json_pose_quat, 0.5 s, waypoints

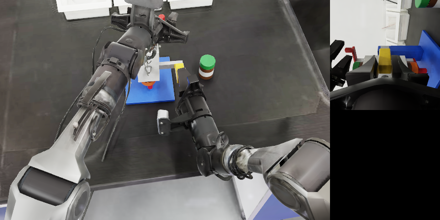R 528 -61 126, 98 17 -1, -1 0 -100, 19. L 623 -21 237, 84 -43 -34, 46 89 0, 53. Camera 13 50 819, 52 -7 -85, -14 -99 0
{"right": {"position": [0.528, -0.061, 0.126], "rotation": [0.541, -0.543, 0.457, -0.451], "gripper": 0.019}, "left": {"position": [0.623, -0.021, 0.237], "rotation": [0.556, 0.193, 0.797, -0.134], "gripper": 0.053}}

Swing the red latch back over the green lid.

{"right": {"rotation": [0.540, -0.543, 0.456, -0.452], "gripper": 0.017}, "left": {"position": [0.634, -0.029, 0.234], "rotation": [0.561, 0.194, 0.793, -0.133], "gripper": 0.042}}
